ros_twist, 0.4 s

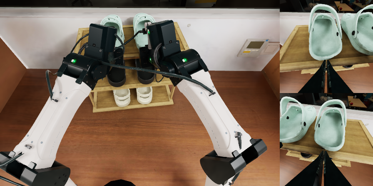R 465 -12 402, 83 24 -50, 27 -96 0, 2. L 453 125 397, 86 2 -51, 2 -100 0, 2. Camera -11 9 786, 59 1 -80, 2 -100 0

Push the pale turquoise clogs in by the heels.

right_twist: {linear: {x: 0.000, y: 0.000, z: 0.000}, angular: {x: 0.00, y: 0.00, z: 0.00}}
right_gripper: {position: 0.001}
left_twist: {linear: {x: 0.000, y: -0.001, z: 0.000}, angular: {x: 0.00, y: 0.00, z: 0.00}}
left_gripper: {position: 0.002}
